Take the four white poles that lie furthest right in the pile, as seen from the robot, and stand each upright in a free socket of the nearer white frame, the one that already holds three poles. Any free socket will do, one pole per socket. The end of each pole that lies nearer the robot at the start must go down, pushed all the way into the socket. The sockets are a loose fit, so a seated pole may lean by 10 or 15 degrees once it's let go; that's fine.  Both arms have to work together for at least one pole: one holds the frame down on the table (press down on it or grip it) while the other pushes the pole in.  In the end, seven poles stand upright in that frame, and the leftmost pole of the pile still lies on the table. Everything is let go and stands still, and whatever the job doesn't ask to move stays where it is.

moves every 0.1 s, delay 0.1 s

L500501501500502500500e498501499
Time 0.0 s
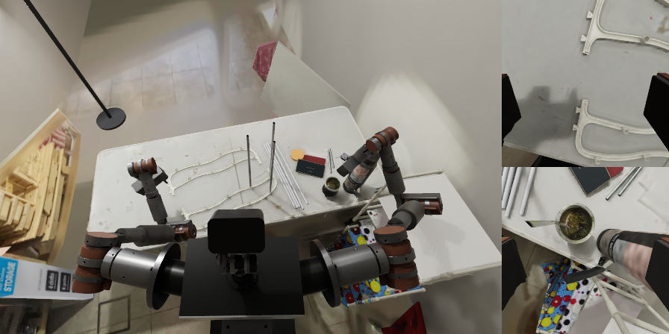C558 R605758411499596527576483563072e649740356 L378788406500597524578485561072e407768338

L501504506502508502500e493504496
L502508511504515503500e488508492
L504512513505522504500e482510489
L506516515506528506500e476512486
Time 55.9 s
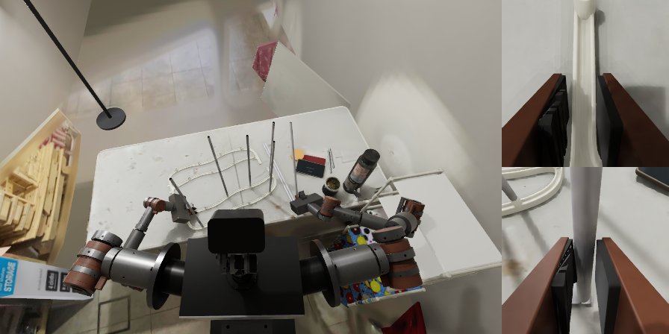C558 R555813400473566570594501535011e650755334 L416835391553583518531501405016e360778302

R498492490516500506500e506509471
R498491490516500505500
R499492490516500505500
R500500500500500500500
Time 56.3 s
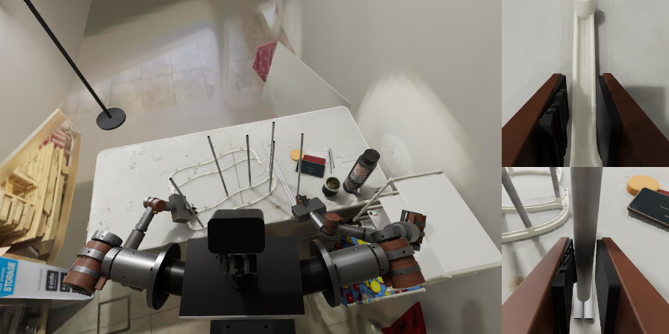C558 R555810398470552580594500535011e652757325 L416835391553583518531501405016e360778302

R500500500500500500500
R501504497
R500501499
hold
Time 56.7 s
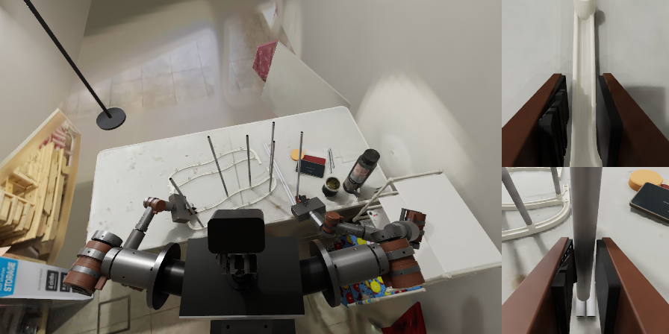C558 R555810398470552580594501535011e652757327 L416835391553583518531501405016e360778302

hold
R497496502
R494491504
R491488505
R491488505
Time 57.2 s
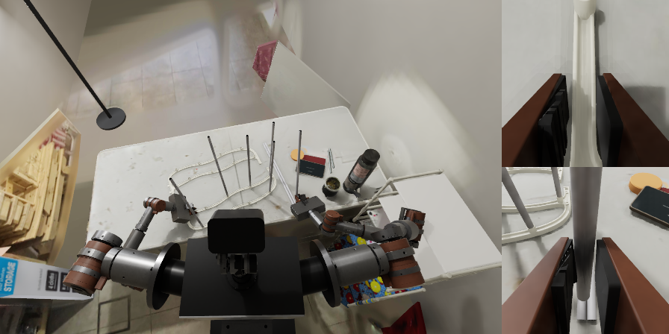C558 R553808400470553580594500535011e651757328 L416835391553583518531501405016e360778302

R489491502
R488493499502499501500e492501509
R486493497e492501508
R486493498
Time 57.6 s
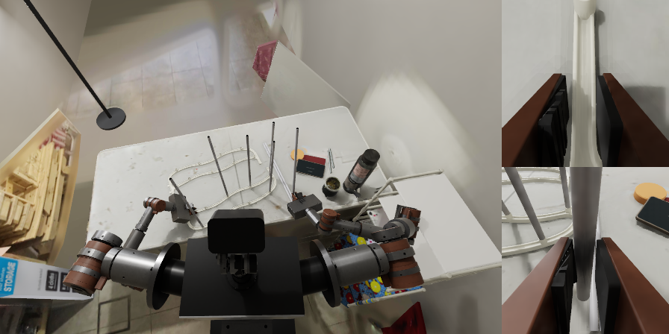C558 R548804400469551580593500536011e647758331 L416835391553583518531501405016e360778302

R486493498501499501500
R487494498502499501500
R489495498
R488497496502499501500e493502505
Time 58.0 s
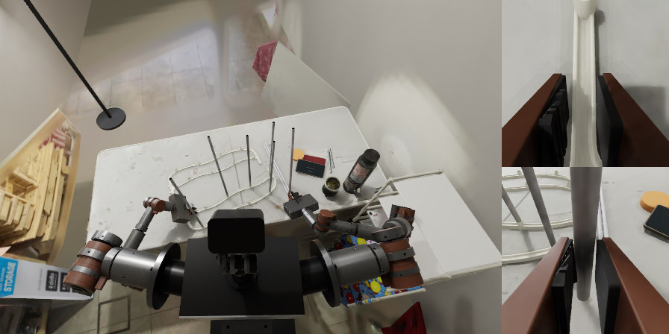C558 R543801399468549581593500537011e643760332 L416835391553583518531501405016e360778302

R487499494502498501500e493502504
R487499493502498501500
R488499493502499501500
R488500492502499501500
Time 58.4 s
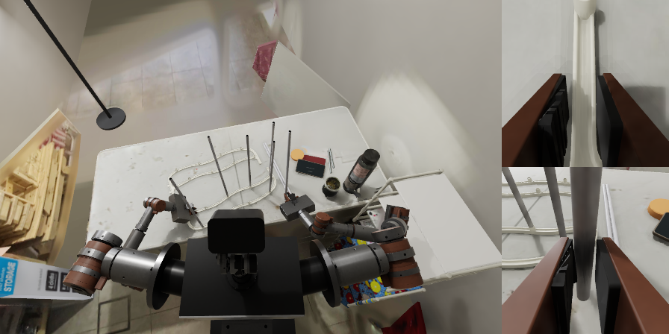C558 R537800396465545582592500539011e640762332 L416835391553583518531501405016e360778302

R487500492
R487500493502499501500e491504502
R489500494e493502504
R489500495502498501500
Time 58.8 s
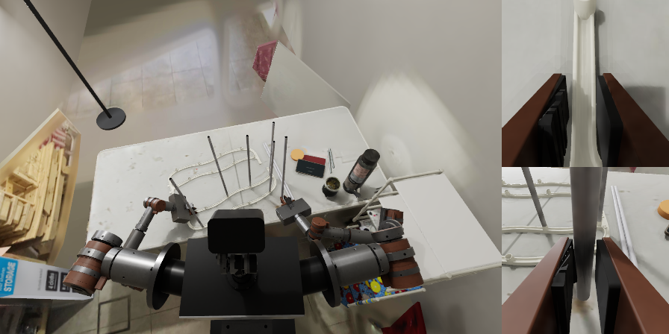C558 R533801393464543582592500540011e637765331 L416835391553583518531501405016e360778302

R487500495
R487501494501498500500
R486500495502498501500
R486500495502498501500
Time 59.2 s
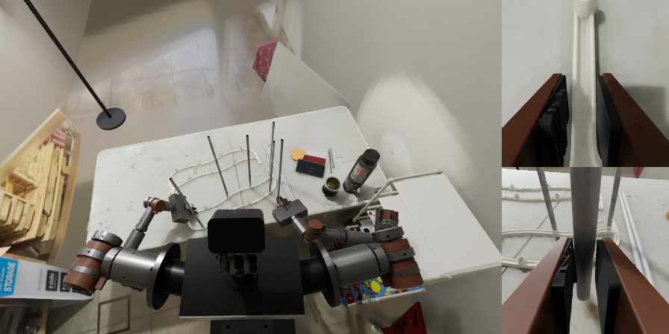C558 R528800392461540583591500542011e634766331 L416835391553583518531501405016e360778302

R486501494e491501506
R486501495501498501500e490501508
R488499497502498501500
R489501497501498500500
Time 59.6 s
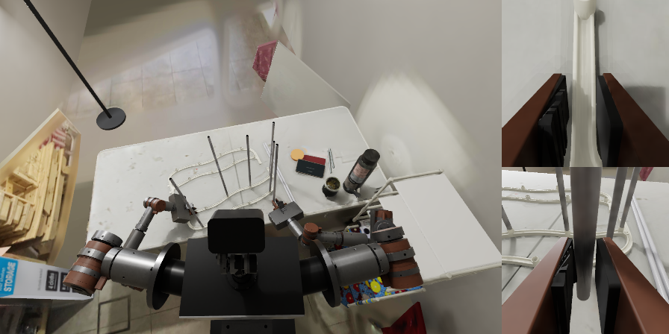C558 R523801390459538583589500545011e630767332 L416835391553583518531501405016e360778302

R487502497501497500500
R486501498
R486501498501498501500
R485501497500497501500e492500508
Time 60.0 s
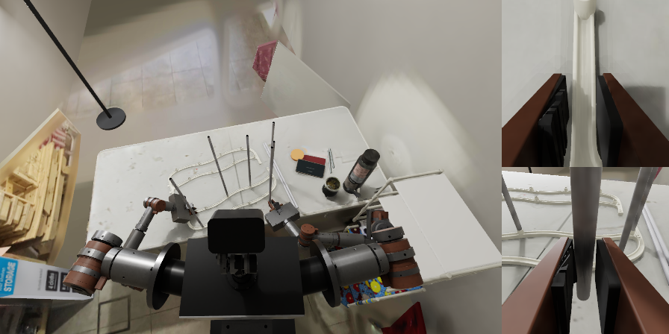C558 R517802388455537581588500548011e627768332 L416835391553583518531501405016e360778302

R486502497500497500500e492499509
R485500498501497500500
R488501498501498501500
R488501499501498501500
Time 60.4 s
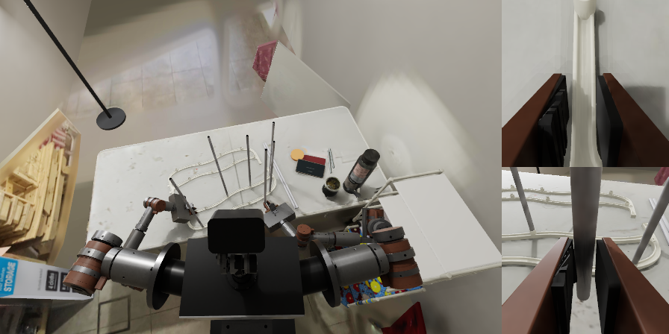C558 R511802387452536580586500551011e623769334 L416835391553583518531501405016e360778302

R487502500500497500500
R486502500500496500500
R486502500500497500500
R486502500500497500500
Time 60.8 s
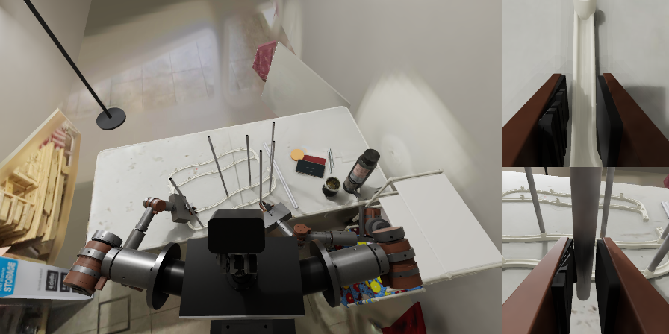C558 R506803387449536578583500555011e620769335 L416835391553583518531501405016e360778302

R485502500500497500500
R486502500501497500500
R488501500
R488502500500497500500
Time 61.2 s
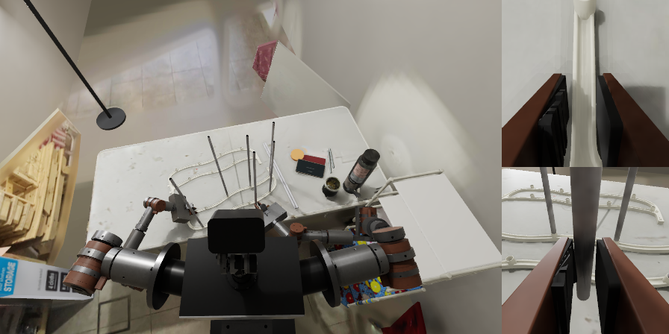C558 R499805387445536575581500559011e617769337 L416835391553583518531501405016e360778302

R486502500500496500500e493497509
R486502501500497500500
R486502500500497500500
R486502500500497500500
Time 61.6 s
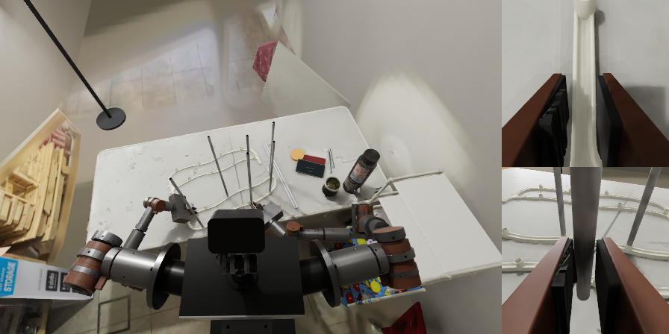C558 R494805387442536573578500563011e614769339 L416835391553583518531501405016e360778302

R486502501500496500500
R485502501500496500500
R488501501
R488501500500498500500
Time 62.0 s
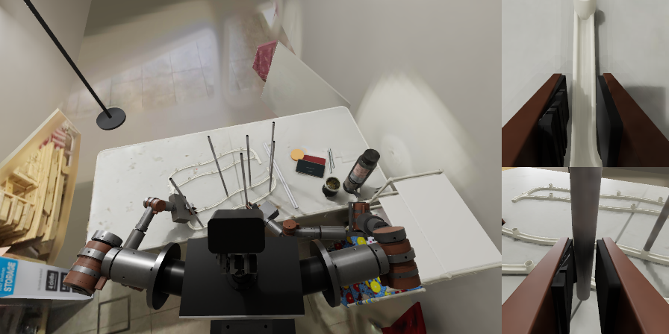C558 R489806387438536570575500566011e610768341 L416835391553583518531501405016e360778302

R486502500500497500500
R486502500500496500500
R486502500500496500500
R486502501500497500500
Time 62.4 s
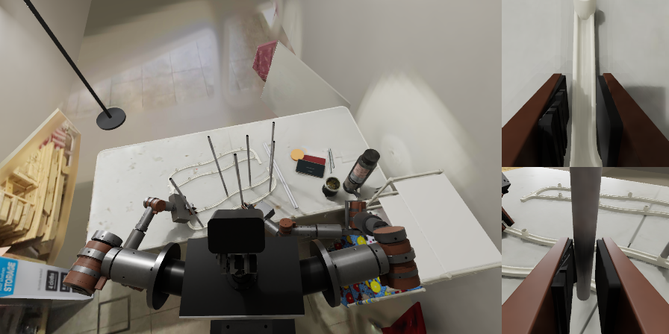C558 R483807387435536567572500570011e607768343 L416835391553583518531501405016e360778302

R486502501500497500500
R486502500500497500500
R488502500500497500500
R488501500500497500500
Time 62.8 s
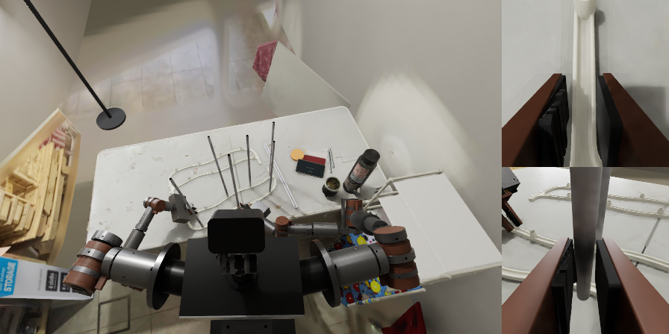C558 R477808387432536563568501573011e603767345 L416835391553583518531501405016e360778302

R487502501500497500500
R486502501500497500500
R487502501501497500500
R488501500501497500500
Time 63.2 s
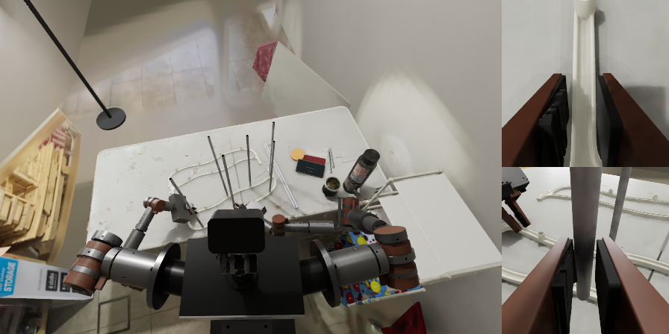C558 R472809387429536560565500576011e600766346 L416835391553583518531501405016e360778302

R490501500
R491501501500498500500
R492501500
R493501500500498500500
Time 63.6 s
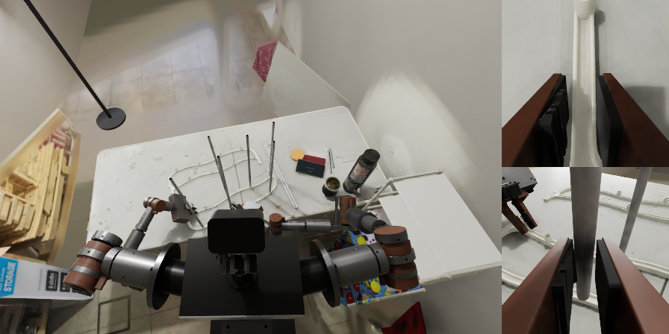C558 R468810387427536559563500578011e597765347 L416835391553583518531501405016e360778302

R493501500
R494501501
R495501500500499500500
R495501500
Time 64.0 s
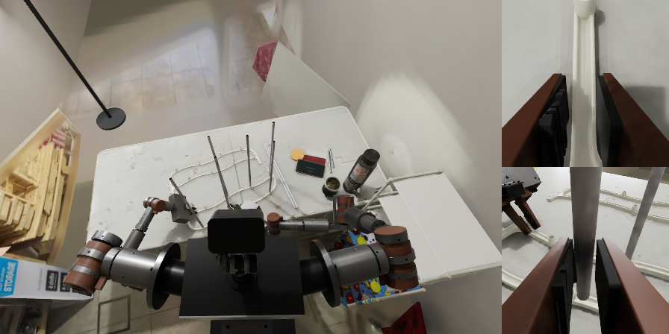C558 R465811387426536557561500579011e595765348 L416835391553583518531501405016e360778302

R495500500500498500500
R496500500
R497501501
R497501500
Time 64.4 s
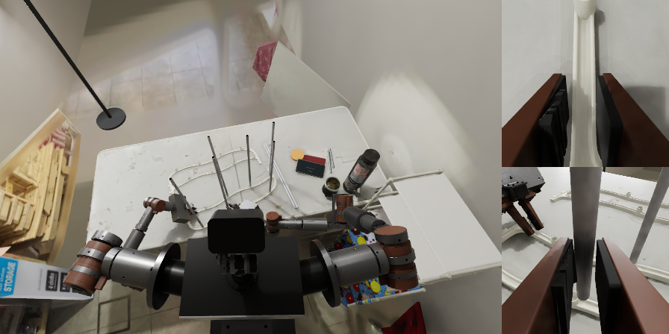C558 R464811387425536556560500580011e594764349 L416835391553583518531501405016e360778302

R497500500
R497500500500499500500
R497500500
R497500500
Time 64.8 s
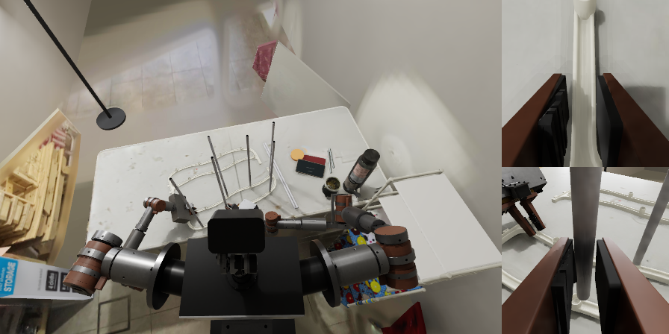C558 R462811387425536555559500581011e593764349 L416835391553583518531501405016e360778302

R497500500
R498501500500499500500
R498501500
R498500500
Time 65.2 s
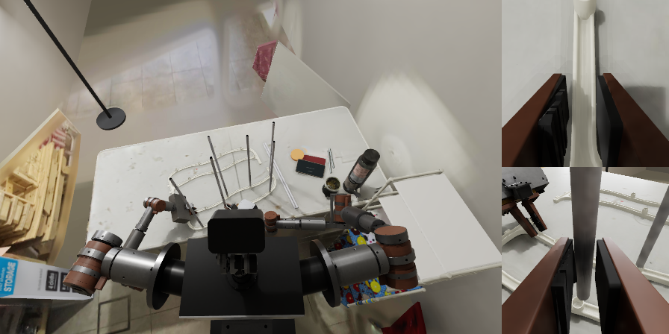C558 R461811387424536554558500581011e592764349 L416835391553583518531501405016e360778302

R497500500
R497500500500499500500
R498500500
hold
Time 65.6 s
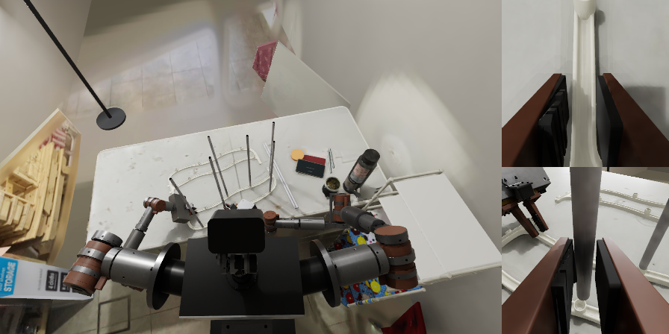C558 R460811387424536554558500582011e591764349 L416835391553583518531501405016e360778302

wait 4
R499502500
R498503500
R498502500
R499502499
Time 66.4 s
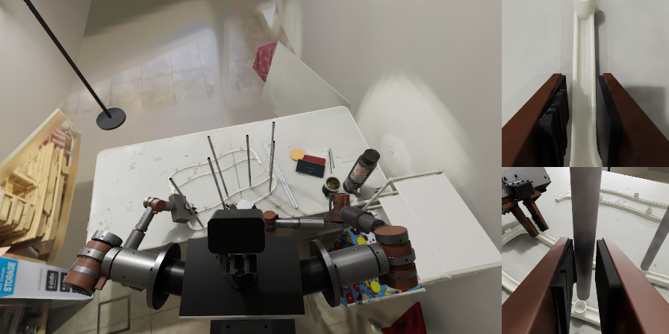C558 R460812387424536554557500582011e590764349 L416835391553583518531501405016e360778302

R499502500
R498502500
R499502500
R499502499
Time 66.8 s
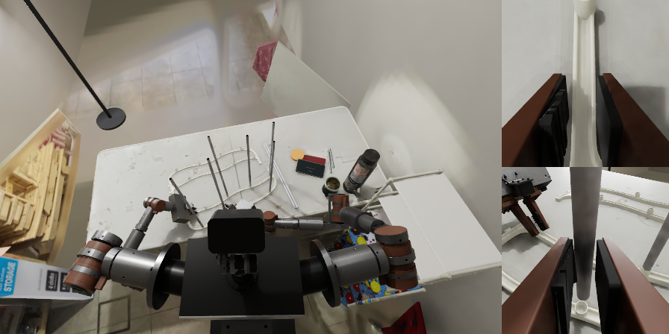C558 R459813387424536554557500582011e590764349 L416835391553583518531501405016e360778302

R499502500
R499502500
R498502500
R498502499
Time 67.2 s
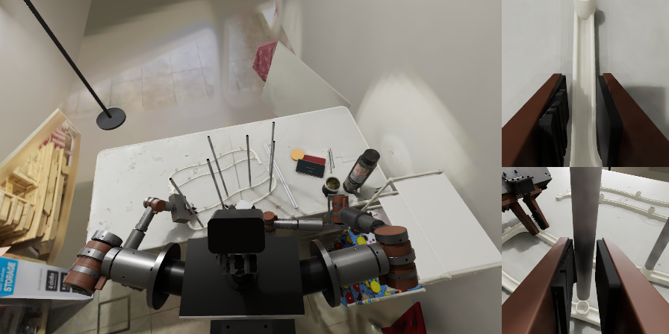C558 R459814387424536554557500582011e589764348 L416835391553583518531501405016e360778302

R499502500
hold
hold
hold
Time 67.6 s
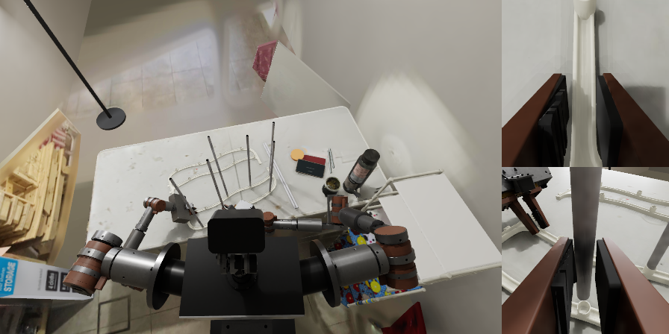C558 R458814387424536554557500582011e588765347 L416835391553583518531501405016e360778302

hold
R500503500
R500507500
R500508499
R501508499
R501507499
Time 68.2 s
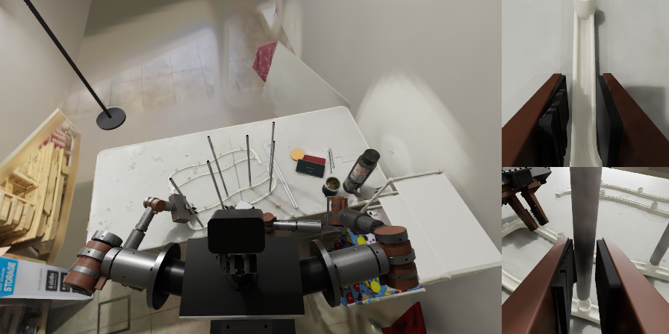C558 R458817387424536554557500582011e588766346 L416835391553583518531501405016e360778302

R500506500
R500505500
R500504500
R500504500
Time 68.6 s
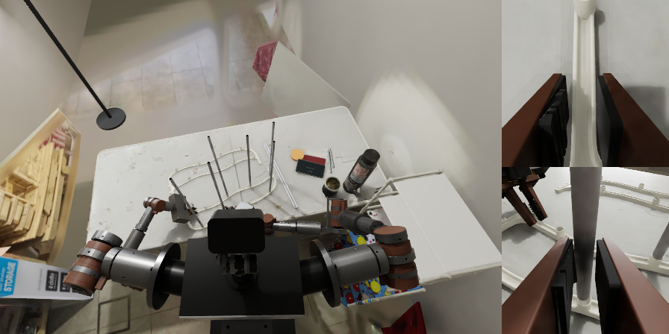C558 R459819387424536554557500582011e588767344 L416835391553583518531501405016e360778302

R500504500
R500504500
R500503500
R500503500
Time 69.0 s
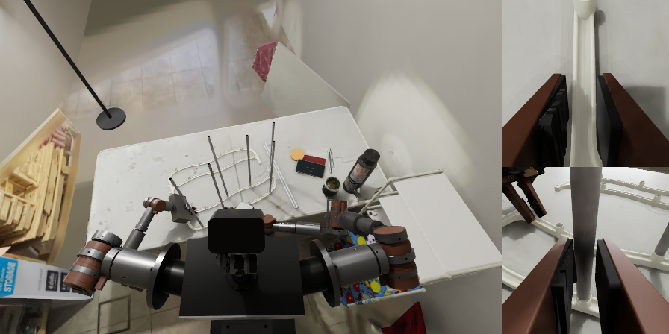C558 R458821387423536554557500582011e587767343 L415835391553583518531501405016e360778302

hold
R500502500
R500502499
R501502499
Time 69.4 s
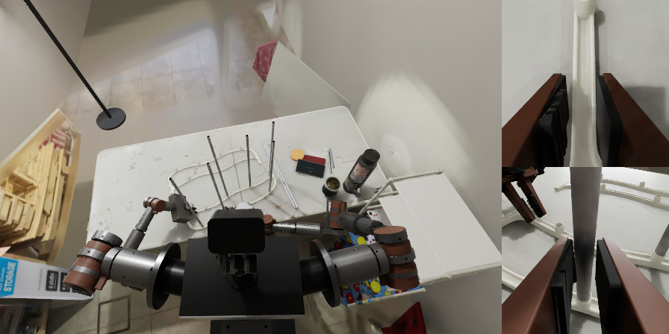C558 R458821387423535554557500582012e587768343 L415835391553583518531501405016e360778302

R501503500
R500504500500500500506
R500503500
R500502500
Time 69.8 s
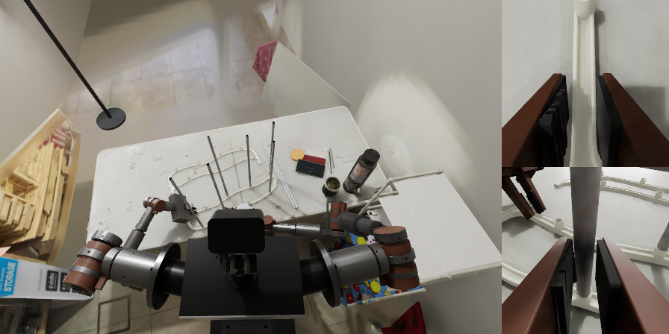C558 R459823387423536554557500582012e587768342 L415835391553583518531501405016e360778302

R500502500
R500502500
R500502500
R501502500
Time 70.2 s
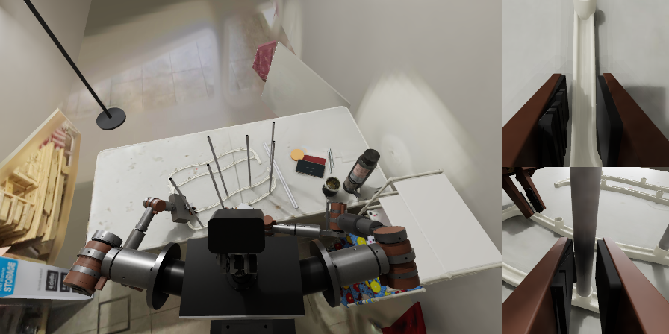C558 R458823387423535554557499582012e587768341 L415835391553583518531501405016e360778302

hold
hold
hold
hold
R500500500500500500516
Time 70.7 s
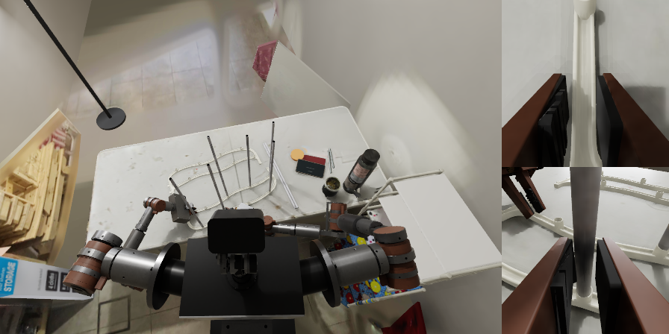C558 R458823387423535554557500582012e586768341 L415835391553583518531501405016e360778302

R500500500500500500516
R500500500500500500505
hold
hold
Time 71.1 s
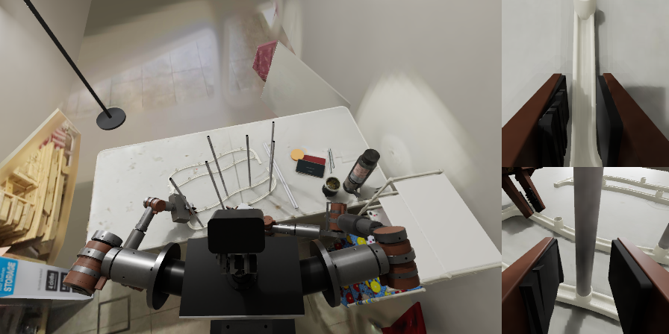C558 R459823387423535554557500582027e587768341 L415835391553583518531501405016e360778302

hold
R504497497
R508494494
R510493493
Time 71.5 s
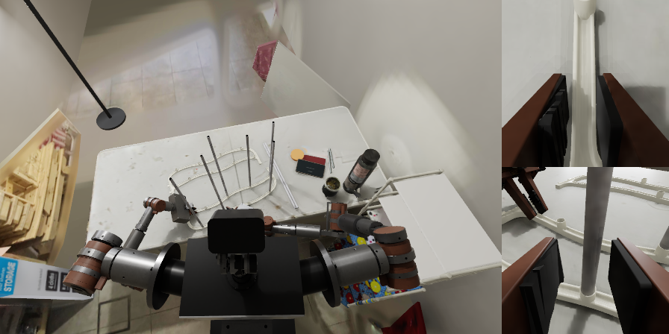C558 R460822386423535554557501582027e588768341 L415835391553583518531501405016e360778302

R510492493
R509493494
R505497497
hold
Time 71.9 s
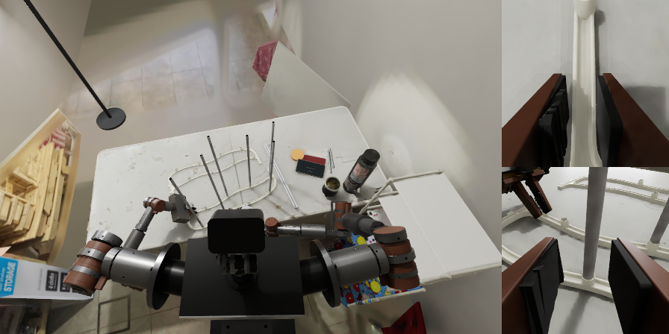C558 R463820383423535553557501582027e593768342 L415835391553583518531501405016e360778302

hold
hold
R503499503e502499503
R511498509500502498500e507495509
R522497518500505495500e512490517
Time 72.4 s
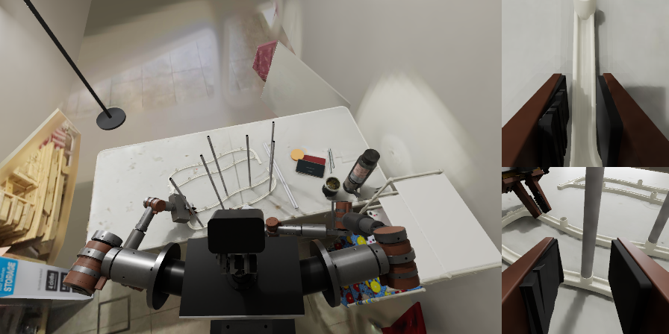C558 R465820384424537554558500581027e595767345 L415835391553583518531501405016e360778302

R533496524500506493500e518485524
R544497527499507491500e523479529
R554499528498508487500e526474533
R562500526498508484500e528470533
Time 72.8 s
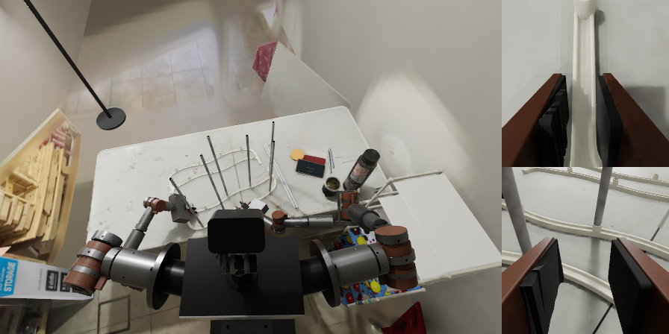C558 R483819395437548561566492574027e603759355 L415835391553583518531501405016e360778302

R570500522497508483500e530466532
R577500516496508481500e531463530
R580500510495507479500e530463526
R578498504494506479500e528464521
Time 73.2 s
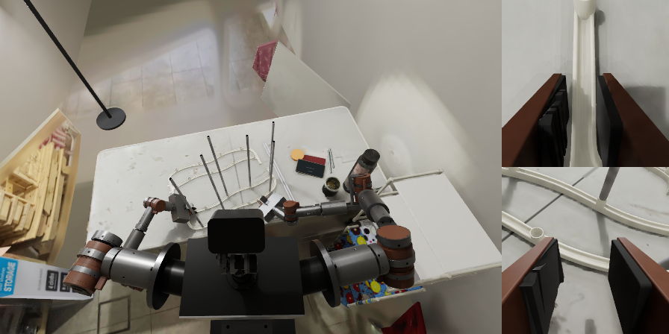C558 R515820401461567563570477567027e615745367 L415835391553583518531501405016e360778302

R573496500495506481500e525467516
R563495497496505484500e521472512
R548495496496503488500e516478508
R528496498497501493500e510486505
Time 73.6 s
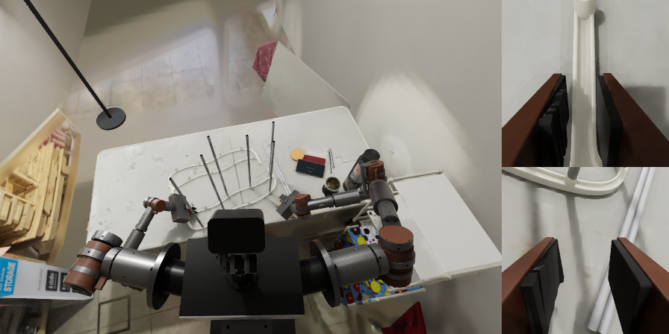C558 R542819400483579560568465565027e623735373 L415835391553583518531501405016e360778302

R510497500e504495502
R502499500
hold
hold
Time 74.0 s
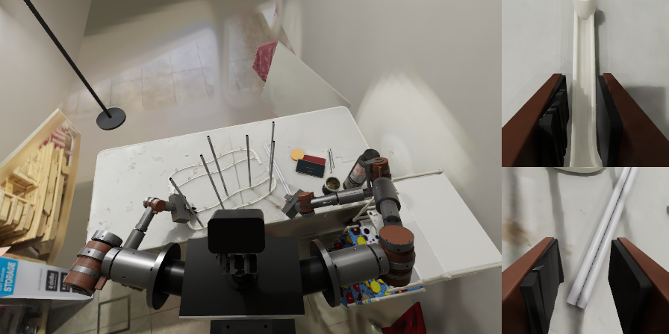C558 R545818400486579559567464565027e625732374 L415835391553583518531501405016e360778302

hold
R501500505500502499500e498501500
R504501516500504497500e494503500
R509504529500508494500e491505500
R514505538498512492500e486507501
R518506540494515491500e483508501
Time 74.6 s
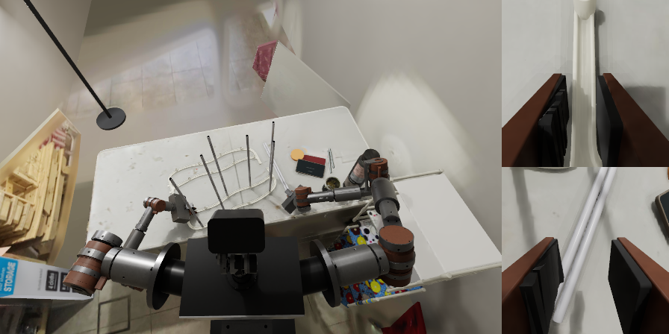C558 R549819411499581559570458558027e622734374 L415835391553583518531501405016e360778302

R522507538490517491500e481509500
R522509529486518492500e478509500
R521511518482519494500e476509500
R516513505478518498500e476509500
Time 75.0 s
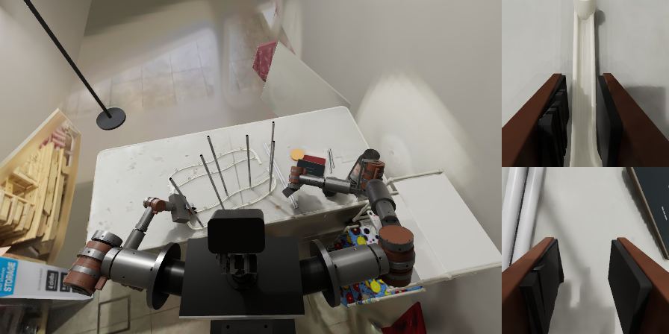C558 R559823424524589538579459547027e613737374 L415835391553583518531501405016e360778302

R510513493475517501500e477508499
R503512483473515504500e477507499
R494509476474513508500e480506499
R489506473477511510500e483505499
